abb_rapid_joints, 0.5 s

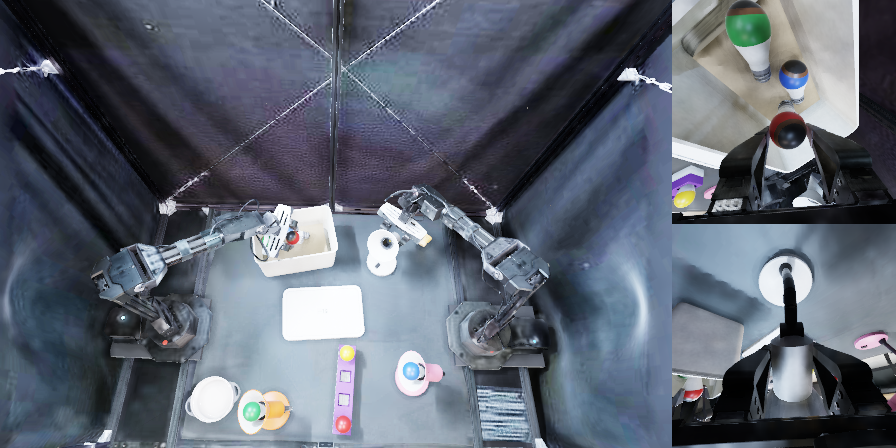R joints -54 8 8 23 79 71, 246 -176 152, -30 25 -92, -65 -76 0, 36. L joints 37 0 19 0 48 -125, 253 118 157, 22 -32 -92, 91 -28 32, 40. Camera -219 6 1230, 44 -1 -90, 2 -100 3
T_ROB_R: MoveAbsJ [-54.0,8.4,8.2,23.4,79.4,71.3], vmax, fine, tool0;
T_ROB_R: g_MoveTo 35.6;
T_ROB_L: MoveAbsJ [36.8,-0.3,19.2,-0.3,47.6,-124.5], vmax, fine, tool0;
T_ROB_L: g_MoveTo 39.7;

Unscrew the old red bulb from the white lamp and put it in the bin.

T_ROB_R: g_MoveTo 0.0;
T_ROB_L: MoveAbsJ [36.3,0.6,21.4,-0.2,45.4,-125.1], vmax, fine, tool0;
T_ROB_L: g_MoveTo 0.0;
